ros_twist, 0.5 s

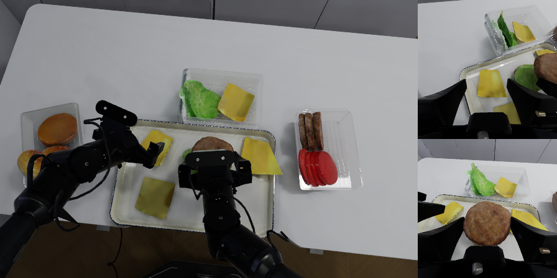R 341 16 87, 73 14 -67, 18 -98 -2, 95. L 372 178 82, 52 -28 -81, -34 -93 10, 86. Camera 156 11 759, 33 3 -95, 11 -99 1

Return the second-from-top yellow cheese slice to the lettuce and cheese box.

right_twist: {linear: {x: 0.000, y: 0.013, z: -0.037}, angular: {x: -0.01, y: -0.01, z: 0.02}}
right_gripper: {position: 0.092}
left_twist: {linear: {x: 0.003, y: 0.001, z: 0.002}, angular: {x: -0.01, y: -0.01, z: 0.01}}
left_gripper: {position: 0.085}
